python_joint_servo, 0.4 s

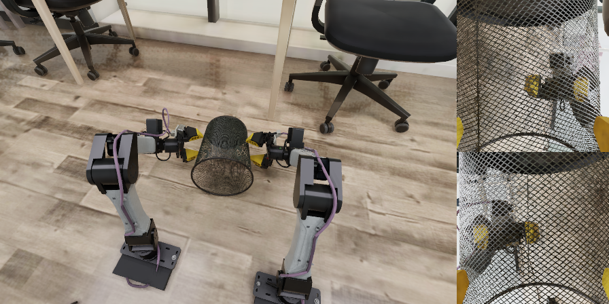R joints 7 120 76 -3 -71 46, 435 -20 140, 10 97 -23, -4 -23 -97, 94. L joints 17 104 54 -1 72 -43, 398 190 145, 48 -85 -24, 14 -20 97, 94. Camera -124 -79 810, 61 17 -78, 26 -96 0
right.servo_j([0.120, 2.099, 1.333, -0.050, -1.244, 0.797])
right.gripper.move(0.094)
left.servo_j([0.305, 1.812, 0.950, -0.012, 1.253, -0.746])
left.gripper.move(0.094)

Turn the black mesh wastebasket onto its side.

right.servo_j([0.096, 2.103, 1.331, -0.045, -1.225, 0.808])
left.servo_j([0.314, 1.805, 0.960, -0.029, 1.238, -0.731])
